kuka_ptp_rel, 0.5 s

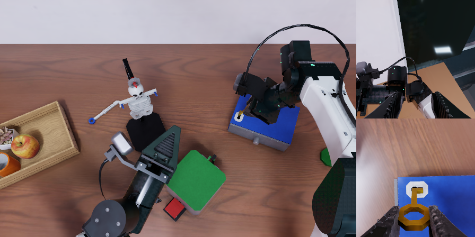R joints 0 116 98 -60 -23 -64, 437 -190 128, 21 40 -89, 91 -41 3, 27. L joints -49 73 24 66 -18 -75, 288 9 315, 84 -46 28, -33 -3 94, 22. Camera 74 -4 803, 44 1 -90, 0 -100 -1

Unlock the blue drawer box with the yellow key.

R: PTP_REL {A1 0.07, A2 1.22, A3 -0.76, A4 0.70, A5 0.38, A6 -0.77}
R: GRIP(0.0)
L: GRIP(21.5)
